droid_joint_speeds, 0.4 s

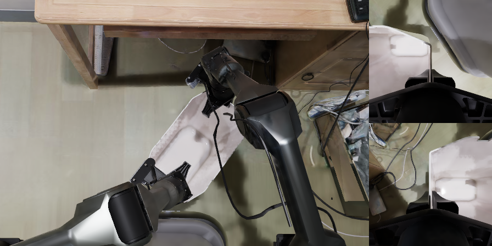R joints 20 171 -112 -11 56 -25, 371 -214 -242, -24 -28 -93, -79 61 2, 4. L joints -68 156 -79 -4 22 -118, 129 -41 -232, -3 5 -100, -79 61 5, 3. Camera 151 0 850, 15 -8 -99, 0 -100 8

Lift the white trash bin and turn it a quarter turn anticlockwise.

[0.00, 0.01, -0.01, 0.00, 0.01, 0.00, 0.99, 0.00, 0.00, -0.01, 0.00, 0.01, 0.00, 1.00]
